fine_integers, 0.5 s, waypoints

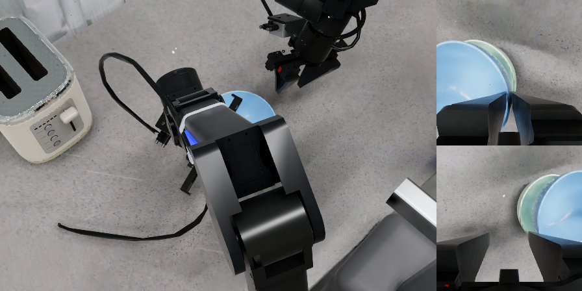R 315 -115 114, 8 32 -94, 27 91 33, 50. L 317 57 94, 5 -33 -94, -19 92 -33, 7. Camera 41 347 943, 31 -31 -90, -71 -70 0
31454,-11492,11442,4320,30379,5179,4981,31667,5706,9403,-3073,30679,-5308,659

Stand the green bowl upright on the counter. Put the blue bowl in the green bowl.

31454,-11491,11446,4323,30369,5187,4992,31815,5211,7339,-2405,30823,-5313,0
